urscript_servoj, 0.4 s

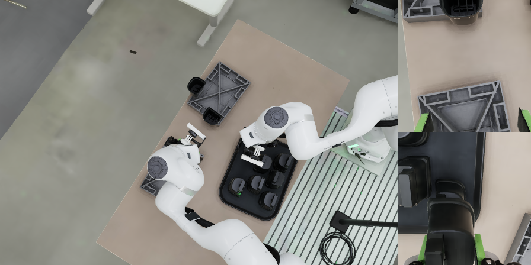R joints 45 -4 -5 -121 0 119 -58, 413 -67 167, 0 1 -100, 99 14 1, 46. L joints -14 20 -7 -89 -24 115 86, 626 92 180, -4 -43 -90, -100 9 0, 88. Camera 465 289 1528, 11 -19 -97, -86 -51 0
servoj([0.7809, -0.0717, -0.0933, -2.1039, 0.0022, 2.0685, -1.0197]) # right
rq_move(121) # right
servoj([-0.2381, 0.3492, -0.1241, -1.5476, -0.4172, 1.9998, 1.4925]) # left
rq_move(0) # left

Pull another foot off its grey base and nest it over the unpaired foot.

servoj([0.7813, -0.0414, -0.0898, -2.1861, 0.0081, 2.1858, -1.0187]) # right
rq_move(239) # right
